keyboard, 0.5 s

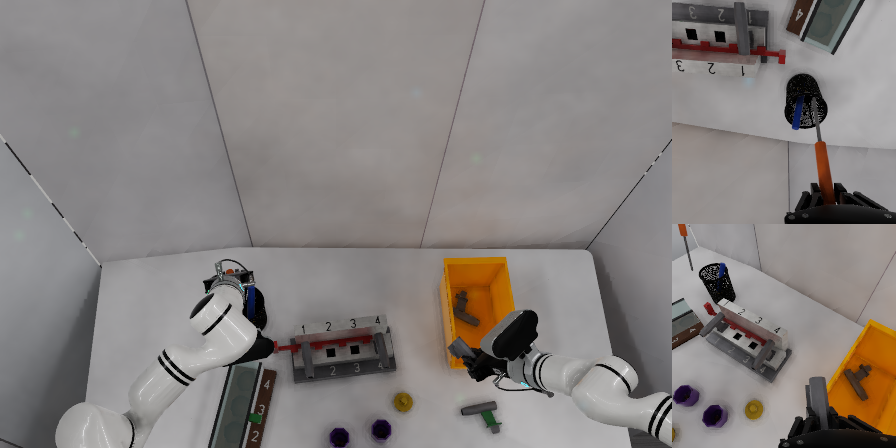R 256 1153 348, -37 85 37, 75 3 66, 18. L -197 1085 482, -12 81 58, -98 1 -21, 15. Camera 1359, 0 88 48, 100 0 0

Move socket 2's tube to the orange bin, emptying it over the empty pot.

R> d45 f7 w33 k2 e7 l2 x18 L> d3 f13 w27 i1 e1 j8 x15
